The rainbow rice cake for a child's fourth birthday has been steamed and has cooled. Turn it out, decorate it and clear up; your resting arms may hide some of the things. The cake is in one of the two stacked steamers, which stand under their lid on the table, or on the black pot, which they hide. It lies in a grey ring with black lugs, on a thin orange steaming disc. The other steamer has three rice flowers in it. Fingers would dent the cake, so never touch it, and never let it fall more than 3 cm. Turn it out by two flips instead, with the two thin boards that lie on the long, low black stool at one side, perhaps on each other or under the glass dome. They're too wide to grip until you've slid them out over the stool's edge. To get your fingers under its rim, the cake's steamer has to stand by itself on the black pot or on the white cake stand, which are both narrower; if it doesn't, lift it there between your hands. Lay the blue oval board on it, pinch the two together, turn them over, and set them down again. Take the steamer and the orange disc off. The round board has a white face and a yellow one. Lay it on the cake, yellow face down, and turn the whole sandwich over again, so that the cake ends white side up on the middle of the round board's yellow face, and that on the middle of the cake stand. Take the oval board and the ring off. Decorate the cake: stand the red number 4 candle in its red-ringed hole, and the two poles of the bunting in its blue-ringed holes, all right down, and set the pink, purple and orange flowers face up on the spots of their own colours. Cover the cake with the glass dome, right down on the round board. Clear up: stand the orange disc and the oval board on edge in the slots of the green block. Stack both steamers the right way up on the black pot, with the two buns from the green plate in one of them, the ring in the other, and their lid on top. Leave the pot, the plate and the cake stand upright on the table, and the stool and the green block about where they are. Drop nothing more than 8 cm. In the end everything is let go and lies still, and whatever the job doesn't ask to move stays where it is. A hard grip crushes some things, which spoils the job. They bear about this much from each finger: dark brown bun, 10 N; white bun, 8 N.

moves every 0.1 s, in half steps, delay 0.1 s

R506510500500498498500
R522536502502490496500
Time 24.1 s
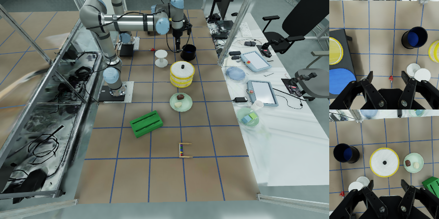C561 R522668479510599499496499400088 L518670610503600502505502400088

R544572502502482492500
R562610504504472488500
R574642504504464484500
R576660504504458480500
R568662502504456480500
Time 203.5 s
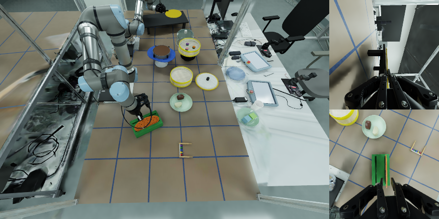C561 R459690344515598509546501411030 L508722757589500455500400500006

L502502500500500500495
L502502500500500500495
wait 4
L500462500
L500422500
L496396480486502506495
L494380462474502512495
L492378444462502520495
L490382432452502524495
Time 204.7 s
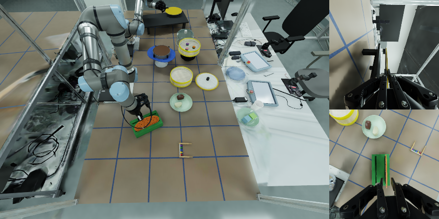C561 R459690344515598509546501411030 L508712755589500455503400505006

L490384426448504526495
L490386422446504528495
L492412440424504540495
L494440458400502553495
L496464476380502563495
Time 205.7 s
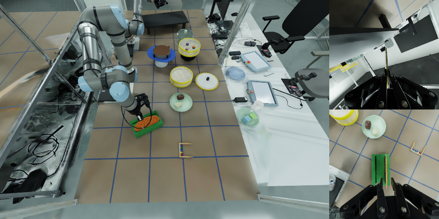C561 R459690344515598509546501411030 L507693743588500453543460581006

L498496498354500577495
L498496498354500577495
L498496498354500577495
L498496498354500577495
L500496498390500559495
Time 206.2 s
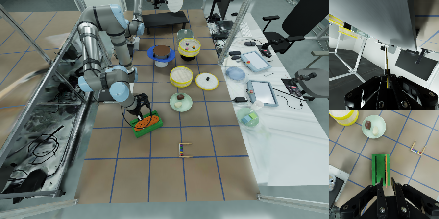C561 R459690344515598509546501411030 L507693743588500453542544579006

L498496498426500540495
L498496498458500522495
L498496498480500512495
L498496498490500506495
hold
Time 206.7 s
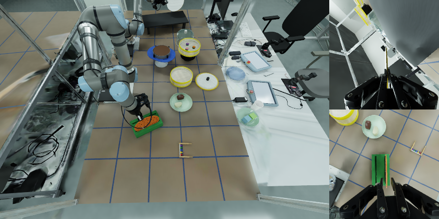C561 R459690344515598509546501411030 L507693743588500453529578555006

hold
hold
hold
hold
hold
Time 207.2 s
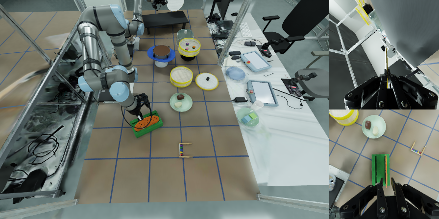C561 R459690344515598509546501411030 L507693743588500453528580553006

L510500482500502500495
L538502432494512502495
L575508350488524508495
L610512247480542514495
L597512273482536512495
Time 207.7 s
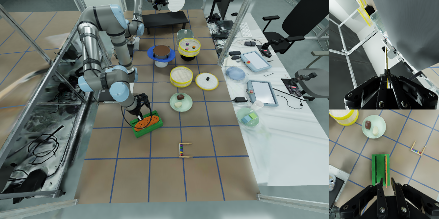C561 R459690344515598509546501411030 L511693735586500449530581550006

L602514191476548518495
L571512262482538514495
L566516174476550520495
L544512244482540516495
L528518148478554524495
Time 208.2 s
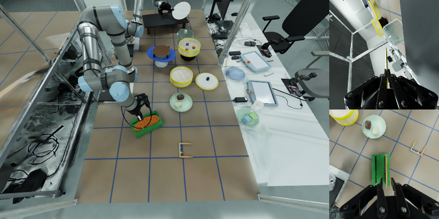C561 R459690344515598509546501411030 L525695694573500431532588534006

L512514224484542520495
L505512292488532514495
L476516218484544522495
L475514278488534518495
L434520174484550528495
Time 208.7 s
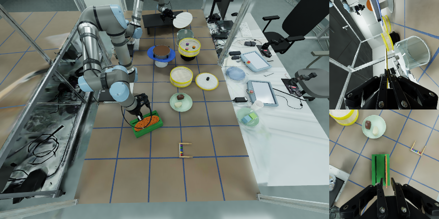C561 R459690344515598509546501411030 L527697653556500417529594519006

L440516240488540522495
L449512304492530516495
L406516249490542524495
L423514306492532518495
L368520235490546526495
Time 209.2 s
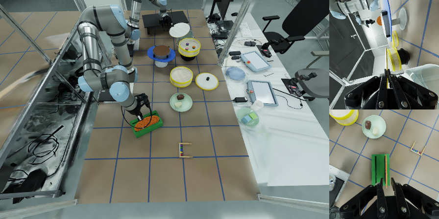C561 R459690344515598509546501411030 L518699615538500407521597508006

L391516293494536522495
L347518259494546526495
L379514321496534520495
L351516309496538522495
L345516323496538522495
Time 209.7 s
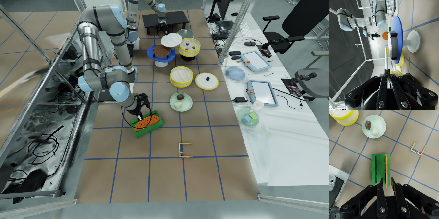C561 R459690344515598509546501411030 L500701581518500402510600501006

L361514351498532520495
L397512395498524514495
L436508436500514510495
L466504468500508504495
L484502484
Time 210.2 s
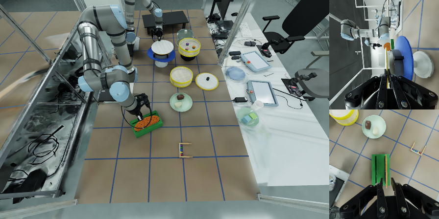C561 R459690344515598509546501411030 L482703562503500400501600500006

L492502492
L498502496
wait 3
L500512498
L500524498
L502536496
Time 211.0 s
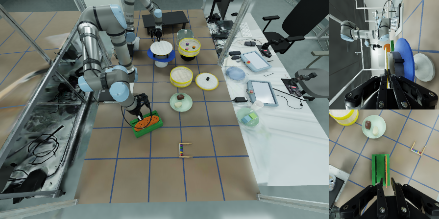C561 R459690344515598509546501411030 L481704560502500400500600500006

L500532496
L500530498
L500524498
L500518498
L500512498
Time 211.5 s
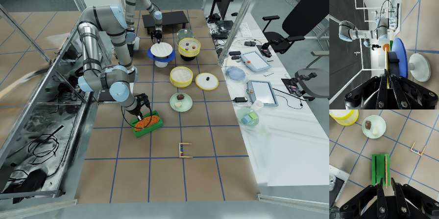C561 R459690344515598509546501411030 L481708560502500400501600500006

L500506500500500500514
L500504500500500500514
L500502500500500500514
L500502500500500502514
hold
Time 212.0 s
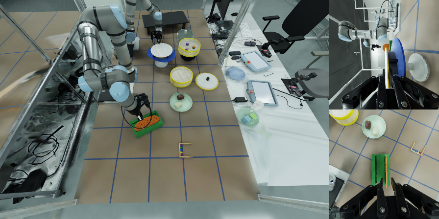C561 R459690344515598509546501411030 L481709560502500400501600500018

hold
hold
hold
hold
hold
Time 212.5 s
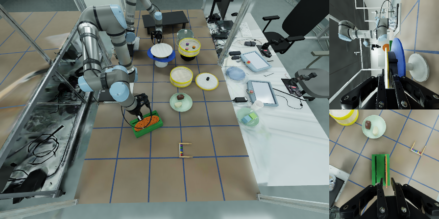C561 R459690344515598509546501411030 L481709560502500400500600500019

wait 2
L500500512
L500500524
L500500536
L500500544
L500498548
L500498538
L500478540
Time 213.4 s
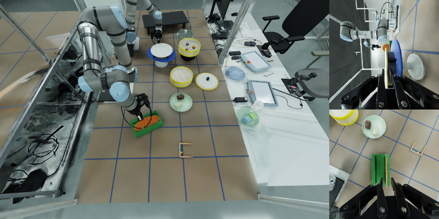C561 R459690344515598509546501411030 L481709565502500400499600500019

L500458540
L518436536500500498540
L536418530500500498540
L536432522500500498540
L528450514500500498540
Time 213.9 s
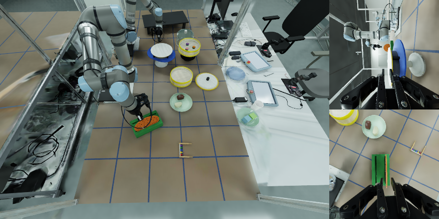C561 R459690344515598509546501411030 L482703570502499400499600499027

L518470508500498498533
L510484504500500498517
L506490502500500500508
L504494502500500500508
L502496500
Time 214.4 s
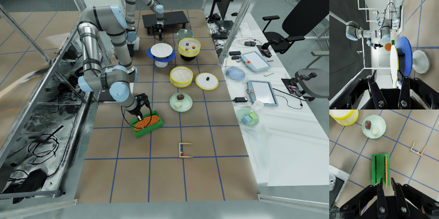C561 R459690344515598509546501411030 L485698571502499400500600499067

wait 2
L508524502
L520574504
L524600506
L520590504
L514564504
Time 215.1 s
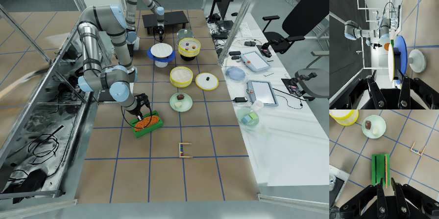C561 R459690344515598509546501411030 L486704572502499400500600499068

L508536502
L504518502
L502508500
L502504500
hold
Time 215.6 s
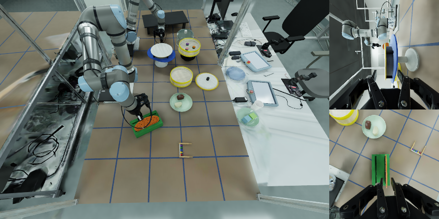C561 R459690344515598509546501411030 L488711572502499400500600499068

hold
hold
hold
R506474538500500500537
R514450574500500500537
R514452574500500500537
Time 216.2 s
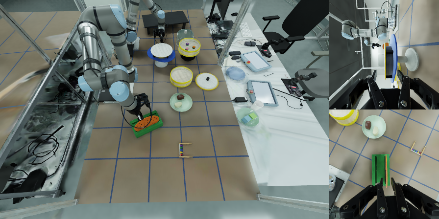C561 R460689345515598509546501411030 L488711572502499400500600499068

R510462560500500500537
R506478536500500500523
R504488520500500500508
R502496510
R502498506
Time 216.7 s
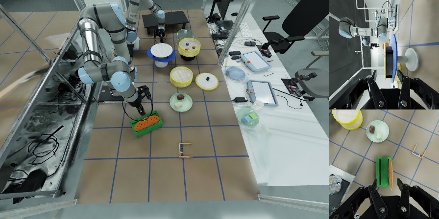C561 R461684353515598509546501411067 L488711572502499400500600499068

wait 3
R512510516506498498500
R546536558520492496500
R593570623542486490500
R641606707570480488500
R621592685562482490500
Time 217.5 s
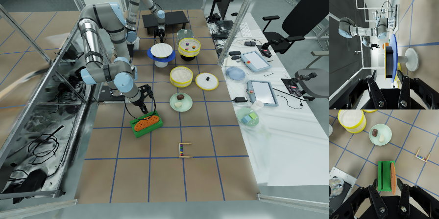C561 R466687360517597517548507413067 L488711572502499400500600499068

R640604757584480491500
R601574699564486496500
R612580775586486501500
R579558716568490504500
R584560795590490513500
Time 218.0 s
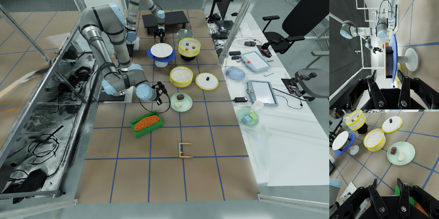C561 R486701394517583553557536426067 L488711572502499400500600499068

R557542730570492514500
R554540802588494527500
R533528732568496524500
R524526790582498540500
R513518720562498534500
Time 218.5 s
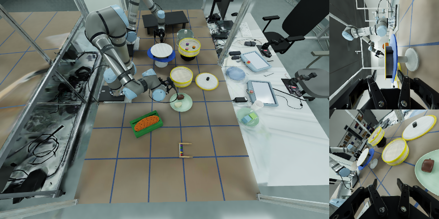C561 R495708433509555583555567450067 L488711572502499400500600499068

R500520766572502552500
R484522790574504566500
R483518734560504558500
R469522740556504566500
R461528720548504570500
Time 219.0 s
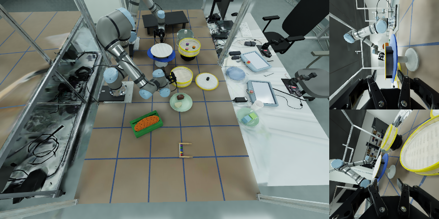C561 R496711473500522598534592480067 L488711572502499400500600499068

R455530698540504568500
R461528658530504558500
R471522604518502540500
R482514560510502524500
R490510532504500514500
